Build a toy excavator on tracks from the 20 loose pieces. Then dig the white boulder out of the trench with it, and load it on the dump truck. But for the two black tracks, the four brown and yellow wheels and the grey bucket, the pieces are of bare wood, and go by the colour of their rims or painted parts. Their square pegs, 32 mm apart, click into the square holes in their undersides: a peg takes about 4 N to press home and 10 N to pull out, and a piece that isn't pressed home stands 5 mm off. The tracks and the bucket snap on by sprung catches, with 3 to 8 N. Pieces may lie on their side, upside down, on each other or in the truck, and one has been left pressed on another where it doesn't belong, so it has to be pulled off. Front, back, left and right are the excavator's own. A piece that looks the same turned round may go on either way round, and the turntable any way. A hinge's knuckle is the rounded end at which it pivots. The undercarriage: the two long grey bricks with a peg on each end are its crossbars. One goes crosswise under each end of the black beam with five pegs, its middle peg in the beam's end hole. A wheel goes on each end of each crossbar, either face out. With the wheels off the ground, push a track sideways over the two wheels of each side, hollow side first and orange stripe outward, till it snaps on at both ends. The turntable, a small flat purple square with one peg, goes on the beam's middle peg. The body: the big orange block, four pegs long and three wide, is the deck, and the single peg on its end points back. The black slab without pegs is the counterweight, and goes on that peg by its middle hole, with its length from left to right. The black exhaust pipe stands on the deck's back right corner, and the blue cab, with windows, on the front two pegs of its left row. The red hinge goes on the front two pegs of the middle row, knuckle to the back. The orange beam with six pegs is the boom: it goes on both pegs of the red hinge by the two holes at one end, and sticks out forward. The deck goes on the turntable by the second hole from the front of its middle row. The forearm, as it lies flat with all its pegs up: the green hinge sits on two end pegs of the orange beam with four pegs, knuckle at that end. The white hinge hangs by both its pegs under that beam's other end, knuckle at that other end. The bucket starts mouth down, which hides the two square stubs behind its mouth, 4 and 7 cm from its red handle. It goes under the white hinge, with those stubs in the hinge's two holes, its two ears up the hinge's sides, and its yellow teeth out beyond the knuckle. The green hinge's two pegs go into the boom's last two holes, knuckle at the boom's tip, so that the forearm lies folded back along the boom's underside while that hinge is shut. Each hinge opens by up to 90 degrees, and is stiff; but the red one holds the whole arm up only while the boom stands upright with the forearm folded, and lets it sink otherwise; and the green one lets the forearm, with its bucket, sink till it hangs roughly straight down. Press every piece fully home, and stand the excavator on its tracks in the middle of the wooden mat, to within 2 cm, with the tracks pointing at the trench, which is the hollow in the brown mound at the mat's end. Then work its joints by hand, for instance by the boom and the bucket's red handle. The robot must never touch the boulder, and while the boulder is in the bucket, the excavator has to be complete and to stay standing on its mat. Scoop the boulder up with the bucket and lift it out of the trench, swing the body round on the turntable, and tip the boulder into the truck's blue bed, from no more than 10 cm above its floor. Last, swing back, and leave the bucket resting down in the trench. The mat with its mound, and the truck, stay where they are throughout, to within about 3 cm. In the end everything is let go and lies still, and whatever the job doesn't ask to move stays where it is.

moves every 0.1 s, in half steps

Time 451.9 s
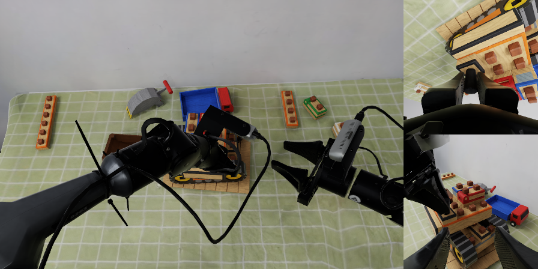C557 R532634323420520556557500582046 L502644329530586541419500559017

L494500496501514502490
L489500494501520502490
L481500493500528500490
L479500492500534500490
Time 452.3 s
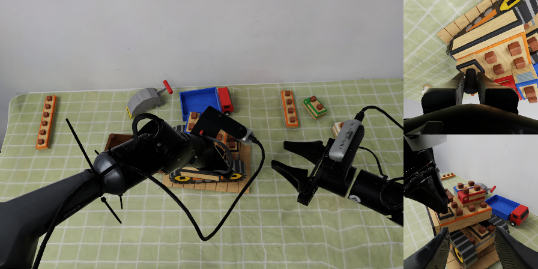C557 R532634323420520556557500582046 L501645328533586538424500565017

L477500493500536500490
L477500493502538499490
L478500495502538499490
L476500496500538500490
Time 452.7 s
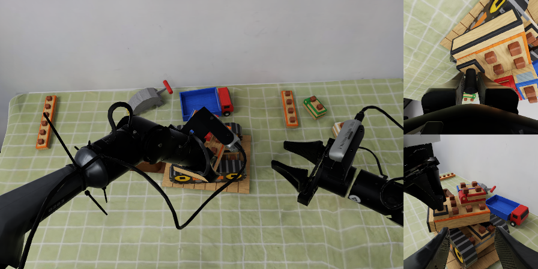C557 R532634323420520556557500582046 L497644328542586530442500581017

L476500496500538500490
L477500498500538500490
L477500498500538500490
L478498499500538500490
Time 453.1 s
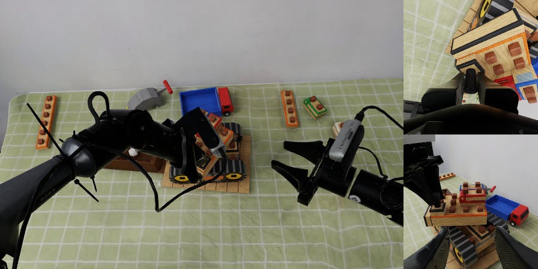C557 R532634323420520556557500582046 L493645328547586521460500592017

L482498500499534498490
L485498500499530498490
L488498499499522498490
L493498499499516498490
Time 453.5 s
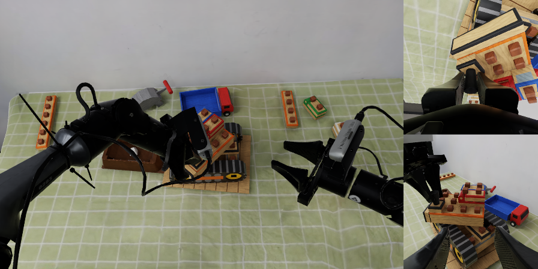C557 R532634323420520556557500582046 L490645328549586514474499597017

L497498499497510499527
L499498498497506499527
L503496496497502499518
L504496494
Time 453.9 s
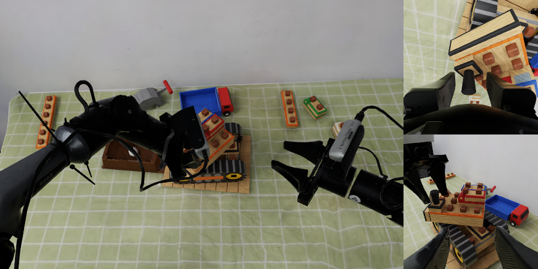C557 R532634323420520556557500582046 L489645329549586513476499597042

L504496494
L502496495
L503496496
L501492497
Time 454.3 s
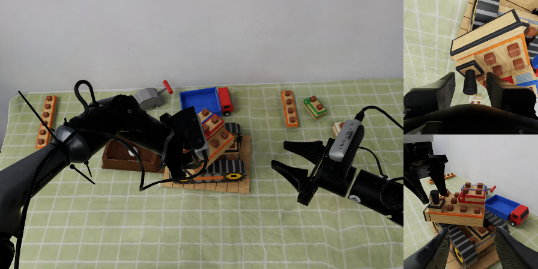C557 R532634323420520556557500582046 L489645328549586512476500597042

L497488499
L492482497
L488474497
L483466497
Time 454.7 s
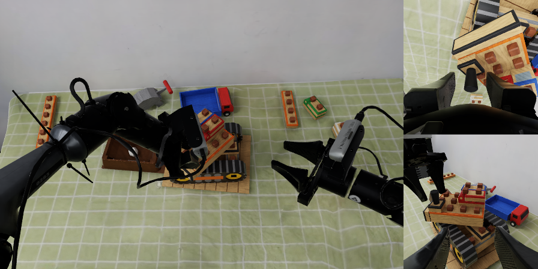C557 R532634323420520556557500582046 L489643328550586511477501597042

L480458496
L485468496
L490482498
L493492499
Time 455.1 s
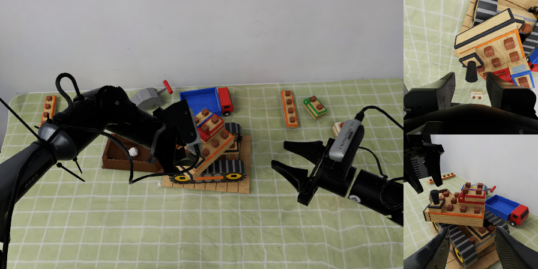C557 R532634323420520556557500582046 L487639327550586511477501597042

L494494501
L494496501
L494494501
L496496500
L496498502
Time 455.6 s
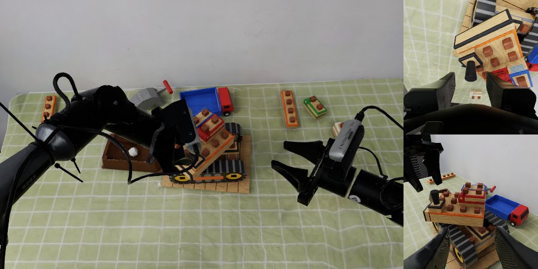C557 R532634323420520556557500582046 L487638328550586512477500597042

hold
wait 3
L492484497
L483470497
L483460525504500494500
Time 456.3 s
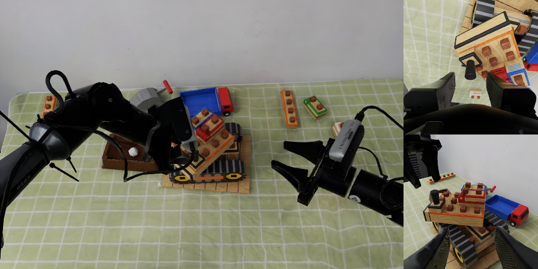C557 R532634323420520556557500582046 L485635328550586512476500597042

L488458554507500488500
L494470549506502489500
L498484558505504487525
L501490568506502484525
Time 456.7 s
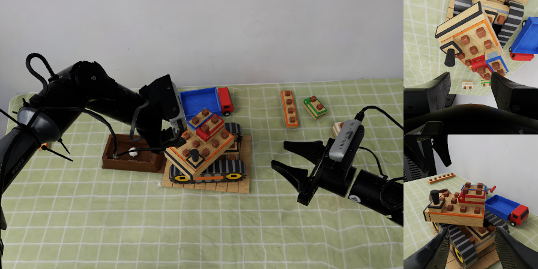C557 R532634323420520556557500582046 L482630337555582516476497597060

L500490580509502481512
L493490585510502480500
L490492587510502480500
L487494586511502482500
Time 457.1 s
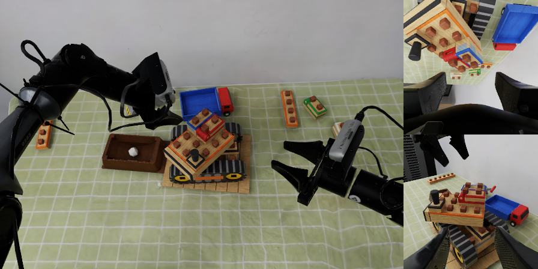C557 R532634323420520556557500582046 L480628350562576521475494597067

L481504582509502482500
L475512580509500482500
L470516578507500481500
L466526573507500481500
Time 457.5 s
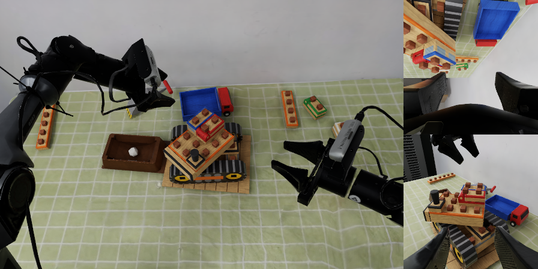C557 R532634323420520556557500582046 L474630365568568526473491596067

L463534568505498482500
L462540564505498482500
L458546557503498483500
L456550552501498484500
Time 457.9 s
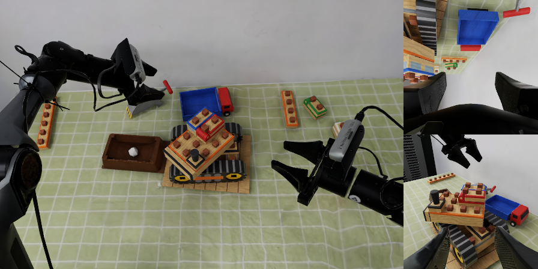C557 R532634323420520556557500582046 L467637375573562529470491595067

L456552547501496484500
L456558543501496484500
L455560536499494483500
L454562535499494483500
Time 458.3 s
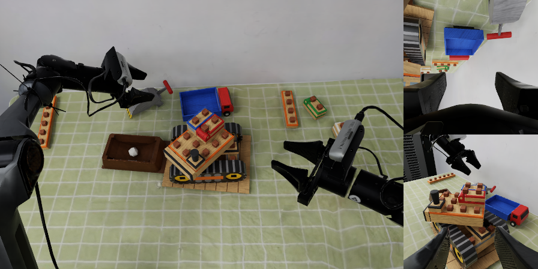C557 R532634323420520556557500582046 L458647382576557532466494594067

L453562531499494483500
L454562528501492484500
L456558523501492484500
L470542516501496488500
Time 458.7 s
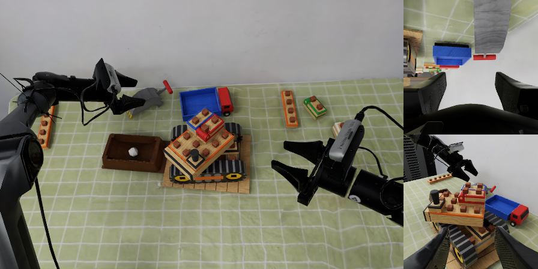C557 R532634323420520556557500582046 L450656386578552535461496592067

L474538515499496489500
L478532510500496491500
L480528509502496490500
L482526508503496492500
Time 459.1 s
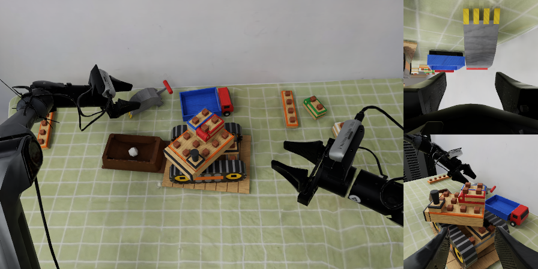C557 R532634323420520556557500582046 L445662388579549537458498591067

L486522507501498493500
L489520505501498493500
L491518504501498493500
L491514504501498493500
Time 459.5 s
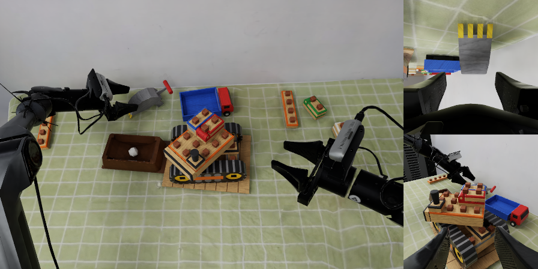C557 R532634323420520556557500582046 L443665388579547539456499590067

L491514504501498493500
L493516503501498493500
L497510504
L501506502
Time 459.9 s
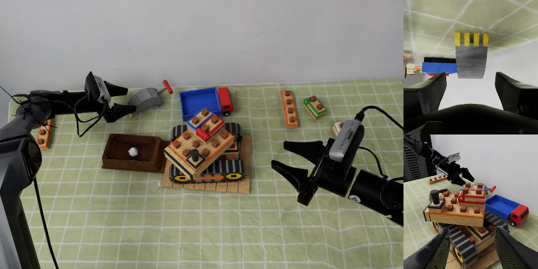C557 R532634323420520556557500582046 L441667389579546540455499589067

L503504501
hold
L503502501
L504502500
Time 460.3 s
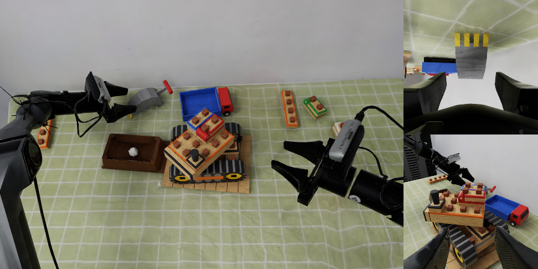C557 R532634323420520556557500582046 L441667389579546540455499589067

hold
hold
hold
hold
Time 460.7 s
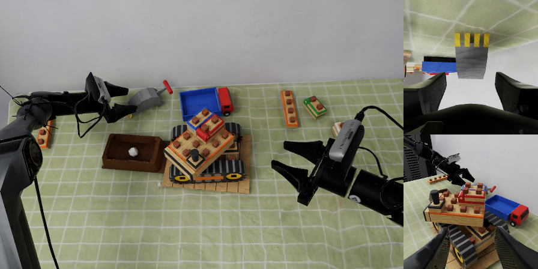C557 R532634323420520556557500582046 L441667389580545540455500589067

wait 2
L509506505
L518510511
L533516518
L539518522
L539518522498498501500
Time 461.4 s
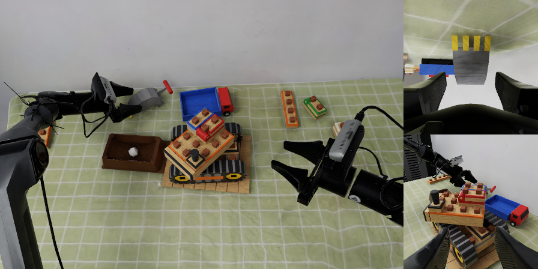C557 R532634323420520556557500582046 L445669391581544540456499590067

L525512515
L518510514
L516510515
L517510517
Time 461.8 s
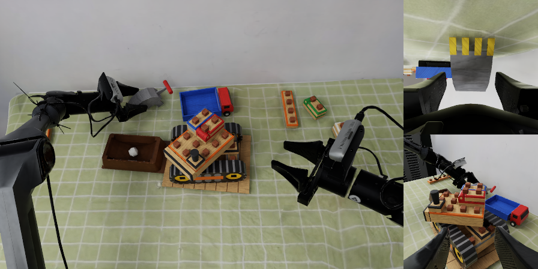C557 R532634323420520556557500582046 L448671392581544540456500590067

L520510515
L516506510
L514506511
L514506511
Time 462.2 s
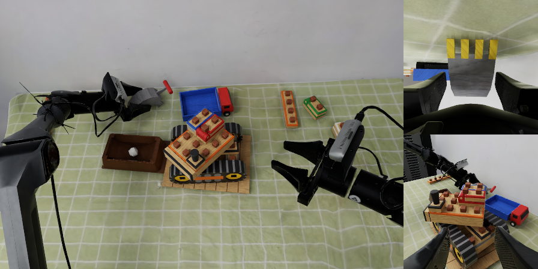C557 R532634323420520556557500582046 L450672393581544539456500590067

L514508511
L511506508
L508504507
L503500507
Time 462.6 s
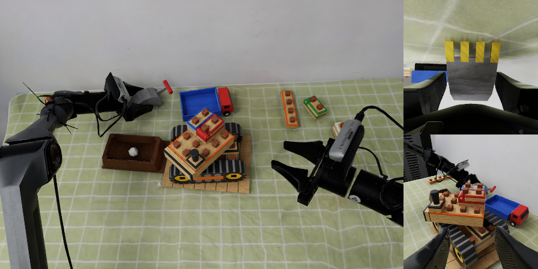C557 R532634323420520556557500582046 L451673394581544539456500590067

L503500507
L503500507
L503502505
L504502503
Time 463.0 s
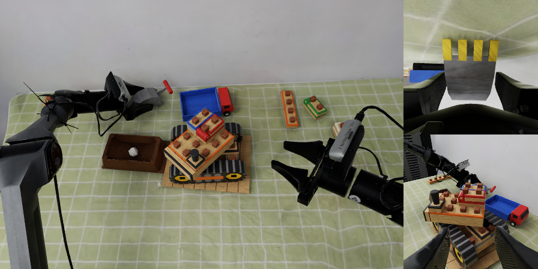C557 R532634323420520556557500582046 L452673395580545540455500589067

hold
hold
hold
hold
hold
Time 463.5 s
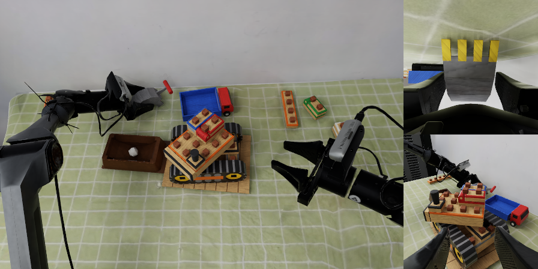C557 R532634323420520556557500582046 L452673395580545540455500589067

R510502522500506496512 L500500500500500500460
R519506546500514491512 L500500500500500500460
R530510570500520487506 L500488500500500500475
R538514586500526485500 L502476499500500500487
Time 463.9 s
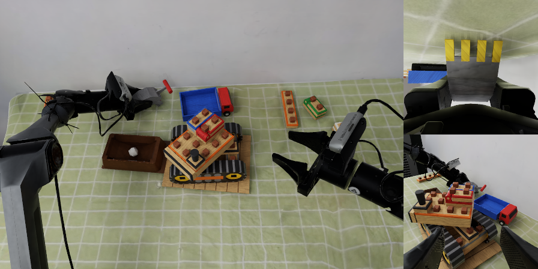C557 R534634328423522560561498579057 L452673395580545540455500589041

R541516589499526483500 L501468497500500500487
R544516590497528484500 L509450491498502501487
R546516589497528484500 L515438484495502504490
R547518586495528485500 L520436477494504505490
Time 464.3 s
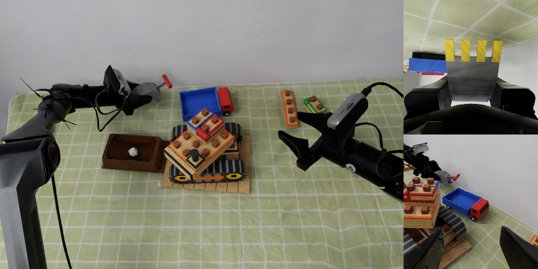C557 R541636343436528572573492568057 L453666394579546540454502589041

R549518585495528485500 L528432465491504509490
R550518583492530484500 L534432455489504510490
R549516581493530486500 L534432451487504510490
R550516578491530486500 L534432449488502512490
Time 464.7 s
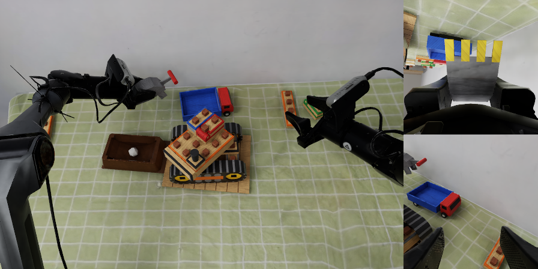C557 R549638356451535580582487556057 L459655388578551536455506589041

R551518576490530487500 L530434446486500513490
R552518573490530487500 L527438445486498513490
R550520569488530488500 L526440442489496514490
R548520566486528489500 L522442439489494514490
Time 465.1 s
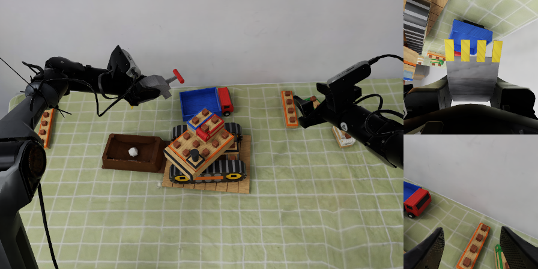C557 R556640367466542584589484544057 L464644379574559532454510588041

R546520560487528491500 L521446437489494514490
R543522555485528492500 L522452434490494516490
R542524551483528492500 L524458429489492518490
R540524548482528495500 L524464429490490520490
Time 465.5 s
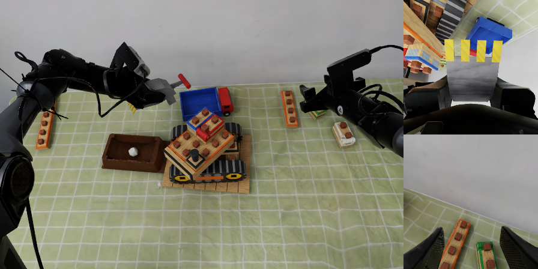C557 R562642375479548585593483533057 L468637369570565530451513586041

R536526543480526496500 L524470429492488521490
R532530540480526496500 L525476426495486522490
R528530536479526497500 L523480427495486522490
R523534531478526499500 L526484428500484524490
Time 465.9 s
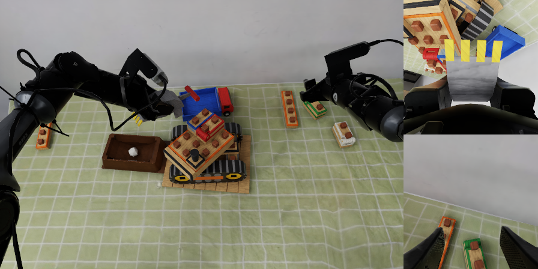C557 R568646383493558581596483520057 L475632354559575530444512582041

R521536526474526501500 L529488429505482524490
R516534519477524502500 L523490441506484522490
R507538514472522502500 L529490444513486518490
R501540511469520504500 L535488446518488516490
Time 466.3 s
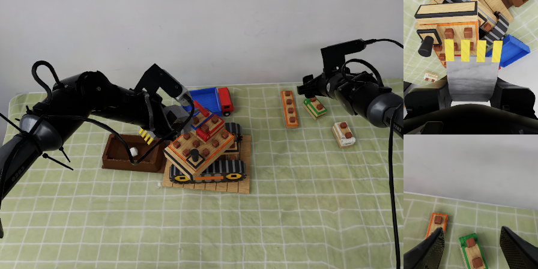C557 R570651386503568573599486509057 L481631342547581535437503577041

R498534505473516504500 L532488459518490511490
R490536498472514506500 L539484466522494505490
R485536496472512506500 L551484467526496499490
R482536495472512506500 L557484467527500496490
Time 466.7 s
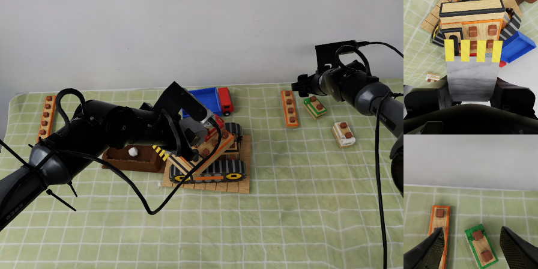C557 R568657386506578562600491502057 L489631334543579544435494576041

R475536489470510507500 L563488470527504492490
R472536487470508507500 L570492474525506488490
R468536484468506508500 L574494474524508485490
R462534480468504508500 L577500475521512484490
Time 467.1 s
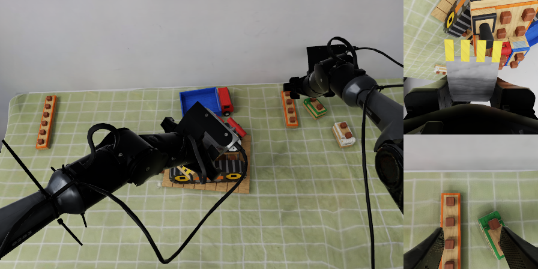C557 R564661385505586551600495499057 L499632328548572549436490576041

R458532476467504511500 L578506477518514483490
R457530474467502511500 L578514477514514482490
R471520480477500507500 L578526477510514484490
R486512489487500501500 L578532477510516484490
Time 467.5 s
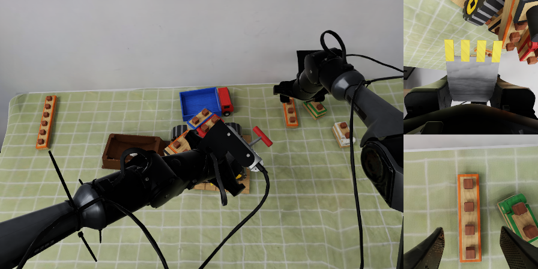C557 R557665381500593537600501497057 L513635323559564550441492581041

R497506495 L576534478508516485490
R501504497 L572542480508514483490
R502504499 L569548481506514484490
R502504499 L565550483506512484490
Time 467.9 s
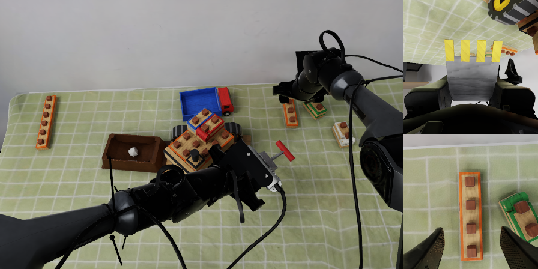C557 R556666381500593536600501498057 L524644319567558546447495584041

L561554480504510485490
L558554477504510485490
L555556476505510487490
L550558475507510486490
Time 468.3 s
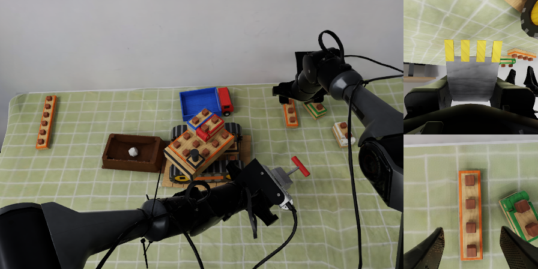C557 R557666381500594535600501498057 L533655315573554543451498587041

L545560473507508486490
L538554473507508486490
L528538480506506489490
L521530488507504490490
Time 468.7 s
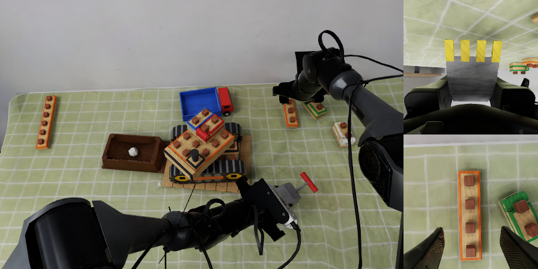C557 R557666381500594535600500498057 L538665311577549541453500588041

L515526491505504491490
L512526492506502493490
L508524494505502496490
L508514494505502496490
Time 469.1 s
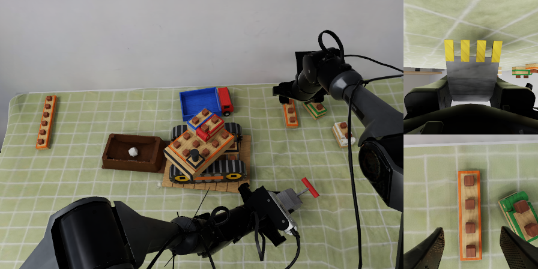C557 R557666381500594535600500498057 L540670309578547541453501588041

L505510497
L504510498
L504512498
L502514499
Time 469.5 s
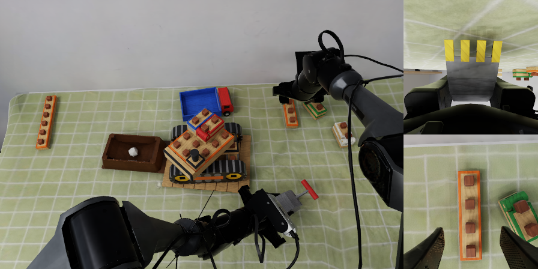C557 R557666381500594535600500498057 L540672309579546541453501588041

L502512499
L504506498
L504502498
hold
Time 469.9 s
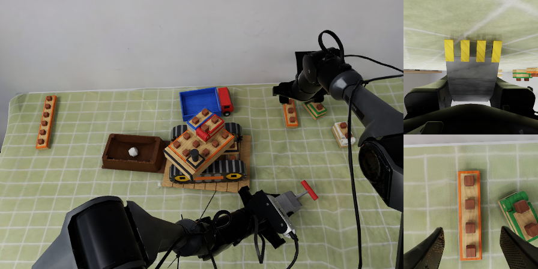C557 R557666381500594535600500498057 L540673309579545541453501588041

hold
hold
hold
hold
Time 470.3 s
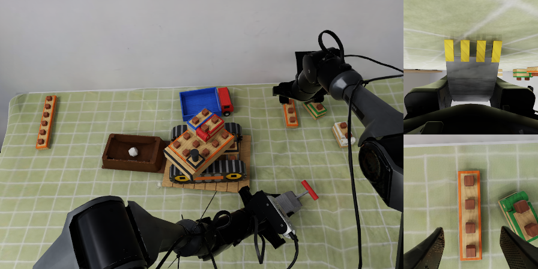C557 R557666381500594535600500498057 L540673309579545541454500589041

hold
hold
R499512503 L499502498500502500515
R499524507 L499502498500502500515
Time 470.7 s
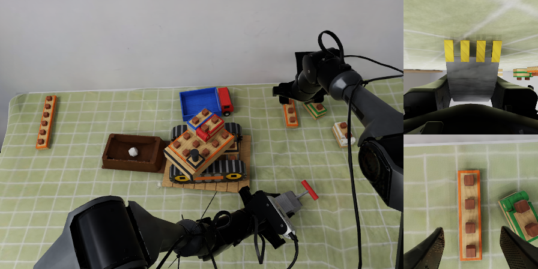C557 R557667381501594534600500498057 L540674309579545541454500589049

R500538513 L500502500500500500510
R498540519
R497534521
R499518516
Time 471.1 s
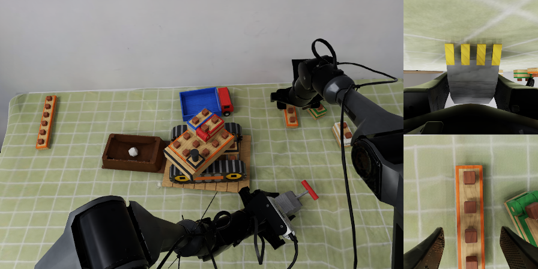C557 R557673382501595533600500498057 L540674309579545541454500589054

R499512516
R499510516
R499514516
R499514516
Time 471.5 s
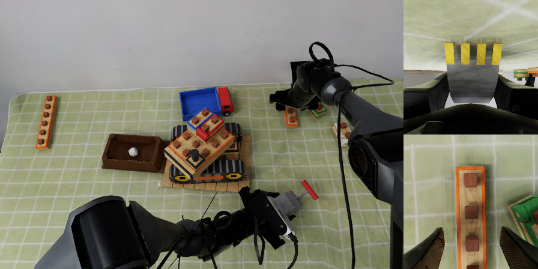C557 R556676383501594533600500498057 L540674309579545541454500589054

R500508513
R500506513
R500508515
R500508515
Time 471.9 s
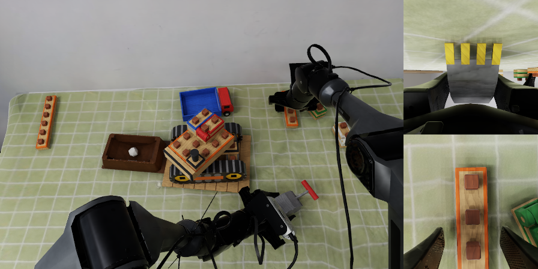C557 R556679384501594533600500498057 L540674309579545541454500589054

R500504513
R499500512
R498496510
R500496509
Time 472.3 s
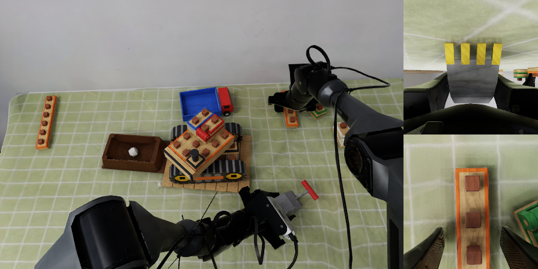C557 R556680384501594533600500498057 L540674309579545541454500589054

R500496509
R500496509
R498496505
R499498503
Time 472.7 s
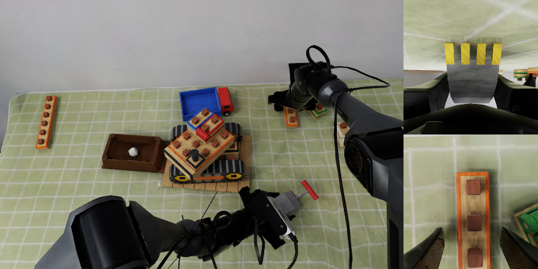C557 R556679385500594534600500498057 L540674309579545541454500589054

hold
hold
hold
hold
